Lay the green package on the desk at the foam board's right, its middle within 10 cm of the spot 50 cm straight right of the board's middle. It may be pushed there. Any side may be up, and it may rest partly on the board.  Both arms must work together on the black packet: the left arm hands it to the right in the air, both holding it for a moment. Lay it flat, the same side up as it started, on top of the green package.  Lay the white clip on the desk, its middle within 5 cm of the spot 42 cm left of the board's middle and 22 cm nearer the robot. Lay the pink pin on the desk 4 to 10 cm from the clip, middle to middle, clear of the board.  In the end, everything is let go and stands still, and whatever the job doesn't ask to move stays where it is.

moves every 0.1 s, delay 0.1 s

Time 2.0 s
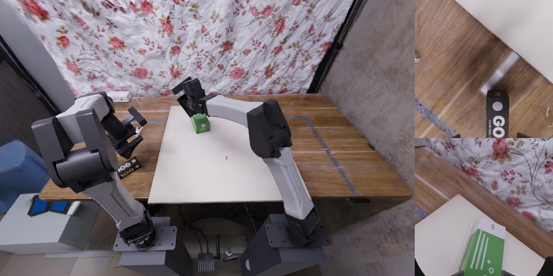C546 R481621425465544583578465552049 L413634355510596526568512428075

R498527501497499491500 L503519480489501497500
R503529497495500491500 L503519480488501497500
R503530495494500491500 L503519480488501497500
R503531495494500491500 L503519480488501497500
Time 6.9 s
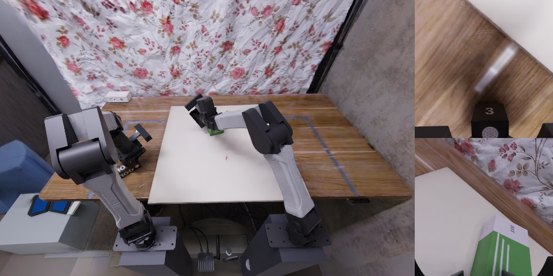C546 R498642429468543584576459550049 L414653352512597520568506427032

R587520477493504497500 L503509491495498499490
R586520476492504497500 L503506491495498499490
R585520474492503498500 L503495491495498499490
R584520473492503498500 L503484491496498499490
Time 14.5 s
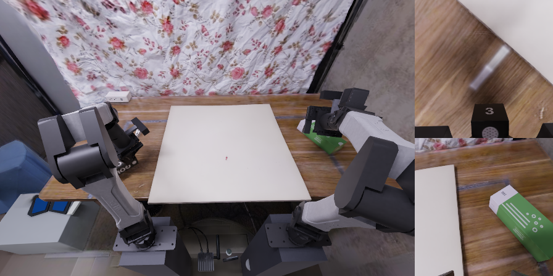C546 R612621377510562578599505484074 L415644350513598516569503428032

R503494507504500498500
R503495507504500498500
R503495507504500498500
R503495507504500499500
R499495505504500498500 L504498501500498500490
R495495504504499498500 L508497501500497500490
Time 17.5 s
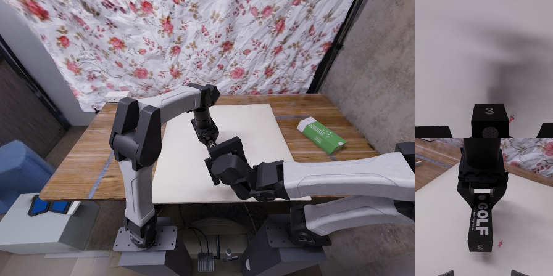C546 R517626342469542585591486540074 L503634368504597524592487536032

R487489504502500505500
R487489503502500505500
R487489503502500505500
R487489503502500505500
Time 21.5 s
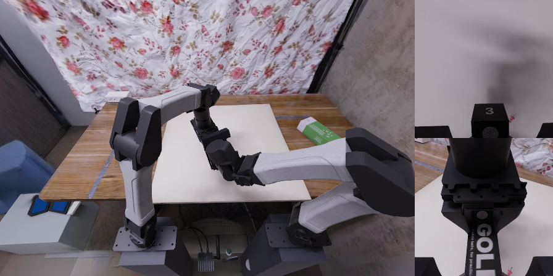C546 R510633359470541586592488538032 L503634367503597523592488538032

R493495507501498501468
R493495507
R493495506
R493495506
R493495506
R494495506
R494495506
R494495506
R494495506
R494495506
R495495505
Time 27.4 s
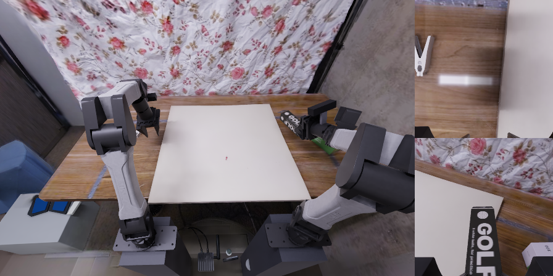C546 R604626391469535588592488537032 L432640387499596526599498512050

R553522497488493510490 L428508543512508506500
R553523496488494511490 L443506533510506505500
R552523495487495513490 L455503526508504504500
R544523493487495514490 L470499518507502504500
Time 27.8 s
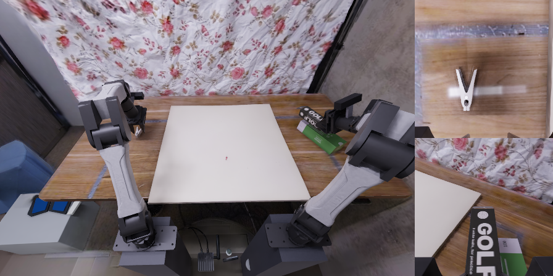C546 R629625398466536587590486541031 L413644397499595532600500504050

R537523491487496514490 L479495513506500503500
R519523487487497515490 L485495508504499502500
R506524484487498515490 L486495507504498502500
R492524481488498516490 L486496505504497502500
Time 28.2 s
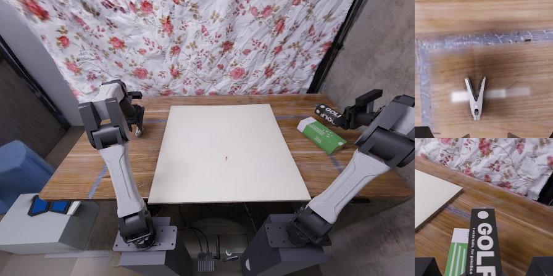C546 R648625403464537585589486544031 L410645400499594535600501500050

R486522481488499515490 L486497503503496502500
R484522481489500514490 L486497503503496502500
R485520482489501514490 L486497503503496502500
R487519483490501513490 L486497503503496502500
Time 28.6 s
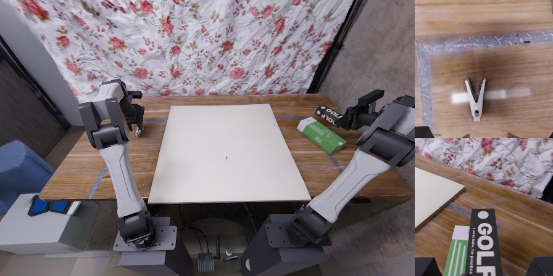C546 R649626403461538584588489546031 L410644400499594535600501500050

R488519483490502513490 L486497503503496502500
R488519484490502512490 L486497503503496502500
R488520483490502512490 L487497503502496502500
R488520483490502512490 L489497504502497502500
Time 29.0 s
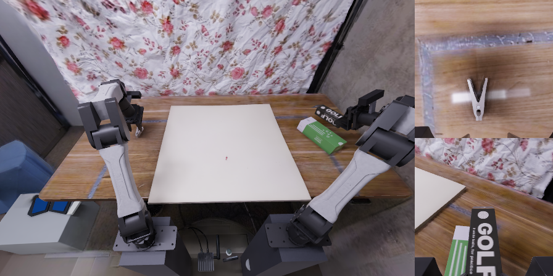C546 R649626403460538583588489547031 L409644399499594535600501501050

R488520483490502512490 L493497505502498502500
R488520483490502512490 L496498505502498502500
R488520483490502512490 L497500504
R488519484491502512490 L497500504
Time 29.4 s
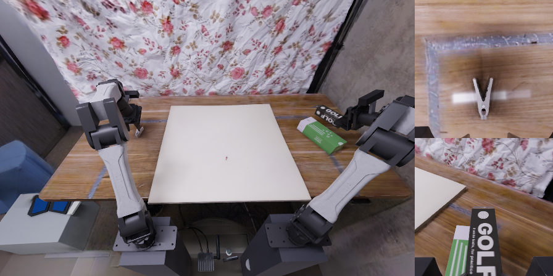C546 R648626402460538583588490547031 L407644400498593536600501502050

R489517486492502510490 L497500504
R489515489493501509490 L497500504
R490513491494501508490 L497500504
R490512492494501507490 L497500504
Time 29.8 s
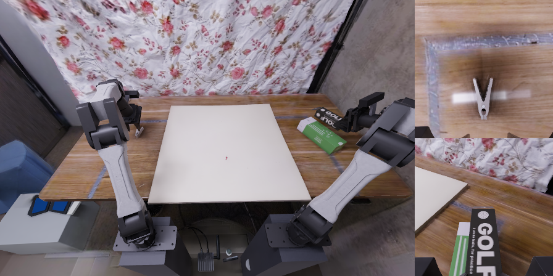C546 R648628401459539583589495546031 L407644400498593536600501502050

R491511493495501507490 L497500504
R491511493495501507490 L498500503
R491511493495501507490
R491511493495501507490
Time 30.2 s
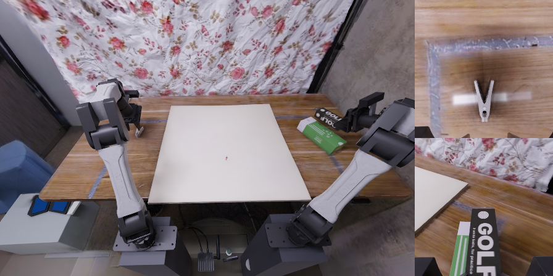C546 R648628401459539582589495546031 L407644400498593537600502502050

R491511493495501507490
R491511493495501507490
R491510493495501506490
R494507495496500505490
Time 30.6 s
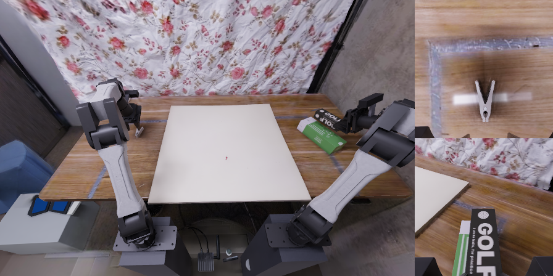C546 R647630400459540582589498546031 L407644401497593537600502503050

R496503497498500503490
hold
R500498500
R500497500
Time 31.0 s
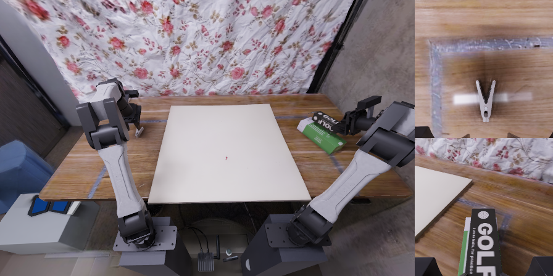C546 R646632399457541581589502546031 L407644401497593537600502504050

R500497500
R501499500 L501503502
R501501500 L501506503
R501509499503501501490 L501515509
R502516499504501502490 L501524514
R504519500505501501490 L502529515
R508514504507501498490 L503528515
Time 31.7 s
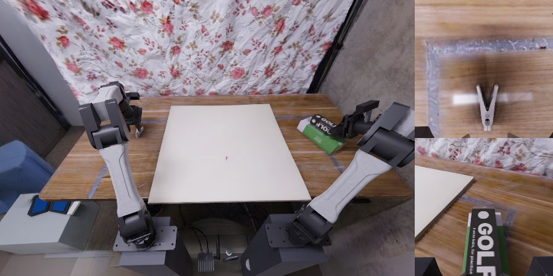C546 R644638397456540581589508545031 L406651403497593536600502504050

R509507507507500496490 L503521511
R509505507506500495490 L502516509
R509503507504500495490 L501513505
R507503505503501496490 L502517501
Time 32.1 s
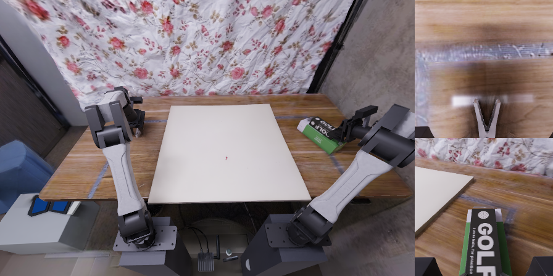C546 R645640397456536582589506545031 L406656406496592538600502504050

R507503504502501496490 L504518496
R506502503501501496490 L504516495
R506502503501501497537 L504513494
R506502503501501497537 L504513494
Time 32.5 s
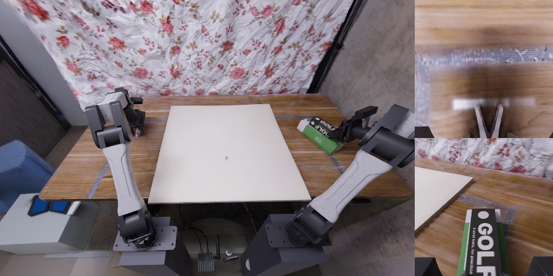C546 R645640398456535582589505546032 L406657407496592539600503504050

R506502503501501497535 L504513494
R506501503501501497514 L504513494
R506500503501501496500 L504513494
R506499503501501496500 L504513494
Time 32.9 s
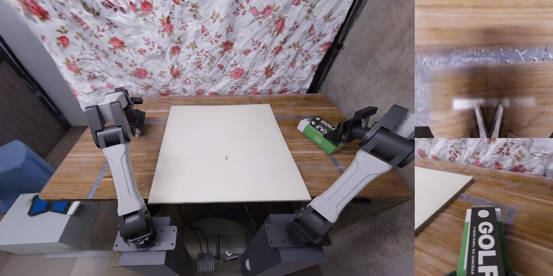C546 R645641398456535582589505546067 L406657407496592539600503504050

R506499503501501496500 L504513494
R506500503501501496500 L504513494
R506499503501501496500 L504513494
R506500503501501496500 L504513494
R506500503501501496500 L504513494
R506500503501501496500 L504513494
R506500503501501496500 L504513494
R506500503501501496500 L504513494
R506500502501501497500 L504513494
R505500502 L504513494
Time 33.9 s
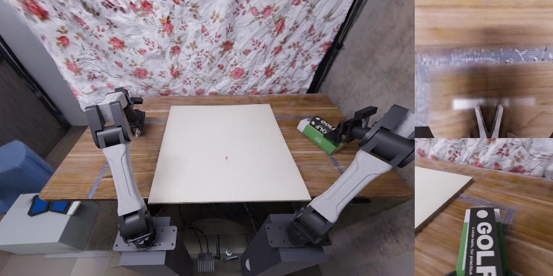C546 R646641398456535583589504546067 L406657407496592539600503504050

R503500501 L504513494
R502501500 L504513494
R502501500 L504513494
R502501500 L504513494
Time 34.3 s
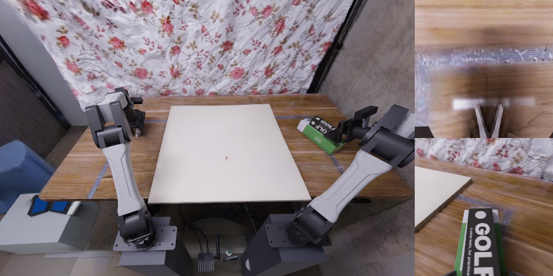C546 R646641398456535583589503546067 L406657407496592539600503504050

R502501500 L504513494
R502501500 L504513494
R502501500 L504513494
R502501500 L504513494
L504513494
L504513494
L504513494
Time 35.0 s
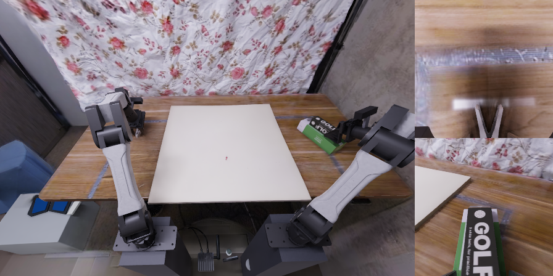C546 R646641398457535583589503545067 L406657407496592539600503504050

L504513494
L504513494498500499460
L504513494498500499460
L502513494497500500463
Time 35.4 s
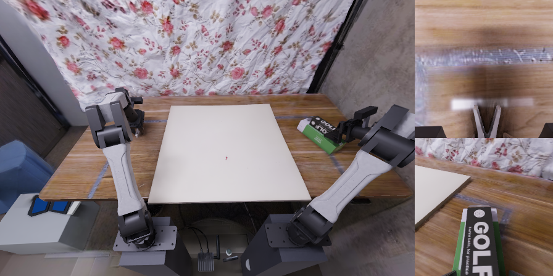C546 R647641398457535583589502545067 L406657408496591540600502505028

L503513491496500500483
L502513491496500500485
L502513491496501500485
L502513491496501500485
L502513491496501500490
L502513491496501500490
L502513491496501500490
L502512491496501500490
L502513491496500500490
L502513491496500500490
L502513491496501500490
L502513491496501500490
R500497499 L502509491496501500490
R501495498 L502506491496501500490
R502486495 L503494488496501500490
R504478491499500499500 L503482486496500500490
R508466481496500498500 L504472472496501500490
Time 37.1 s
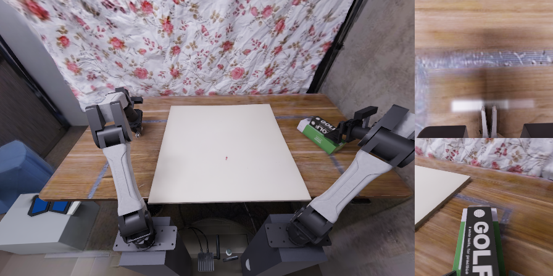C546 R647641398457536583589503545067 L406657408496591541600502505016

R512455474493499495500 L506462458496501500490
R514450463488499493500 L509461434497501500490
R513452453483499492500 L510460418
R506462451481498493500 L506466411
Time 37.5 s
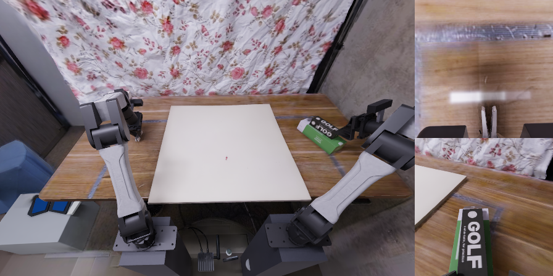C546 R655628391462544581590500543067 L411653391498595533600500505016

R500473452480498495500 L502473416505502502490
R493487462483497499500 L502480420507502503490
R489497472486497501500 L504485420507503503490
R489503481490497503500 L507491422507504502490
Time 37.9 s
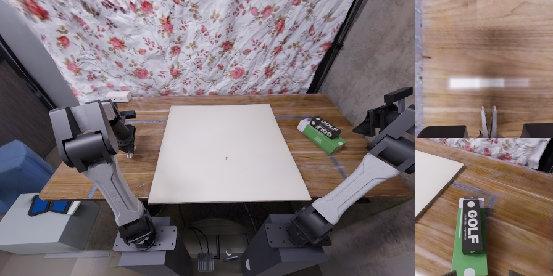C546 R658620382465557575590499543067 L413649360496595531600502509016

R491504487493498503500 L508496425507505502490
R494500492496498501500 L507506440506505501490
R496497494 L508515452505506501490
R497495495 L506519473505506501490
